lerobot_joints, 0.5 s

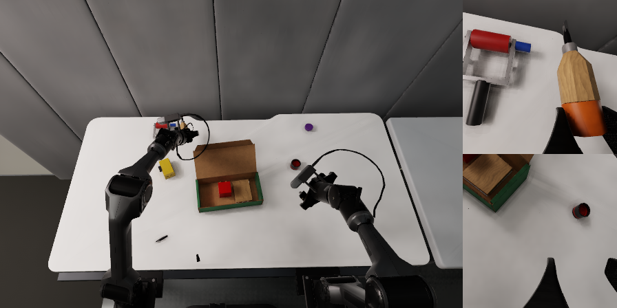R joints 2 76 -41 7 31 -50, 305 -258 170, 48 13 -87, 66 -70 26, 55. L joints -12 127 -96 11 23 -33, 561 186 84, 59 -8 -80, 15 -97 20, 32. Camera -46 5 1025, 49 -1 -87, 0 -100 1
{"right_j1.pos": 2.2, "right_j2.pos": 76.0, "right_j3.pos": -41.1, "right_j4.pos": 7.4, "right_j5.pos": 31.1, "right_j6.pos": -49.5, "right_grip.pos": 55, "left_j1.pos": -11.8, "left_j2.pos": 127.1, "left_j3.pos": -96.4, "left_j4.pos": 11.4, "left_j5.pos": 23.1, "left_j6.pos": -33.2, "left_grip.pos": 32}

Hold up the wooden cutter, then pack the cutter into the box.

{"right_j1.pos": 18.4, "right_j2.pos": 46.9, "right_j3.pos": -11.1, "right_j4.pos": -0.5, "right_j5.pos": -6.8, "right_j6.pos": -29.7, "right_grip.pos": 56, "left_j1.pos": -14.6, "left_j2.pos": 107.1, "left_j3.pos": -87.1, "left_j4.pos": -10.3, "left_j5.pos": 30.6, "left_j6.pos": -49.0, "left_grip.pos": 19}
